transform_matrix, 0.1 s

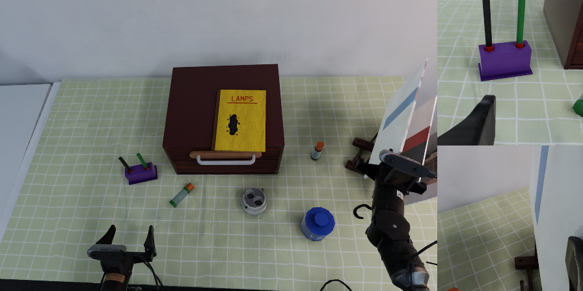R 345 -346 281, 88 -35 -33, -39 -92 -6, 5. L 168 300 146, 95 3 -30, 3 -100 0, 100. Camera 3 -11 945, 47 10 -88, 7 -99 -8
right matrix: 0.280 -0.388 0.878 0.345 -0.184 -0.920 -0.347 -0.346 0.942 -0.065 -0.329 0.281; gripper: 0.005
left matrix: 0.303 0.028 0.953 0.168 0.010 -1.000 0.026 0.300 0.953 0.002 -0.303 0.146; gripper: 0.100

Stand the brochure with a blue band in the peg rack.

right matrix: 0.273 -0.376 0.886 0.345 -0.154 -0.926 -0.346 -0.350 0.950 -0.042 -0.310 0.289; gripper: 0.000
left matrix: 0.302 0.027 0.953 0.169 0.012 -1.000 0.025 0.300 0.953 0.003 -0.302 0.146
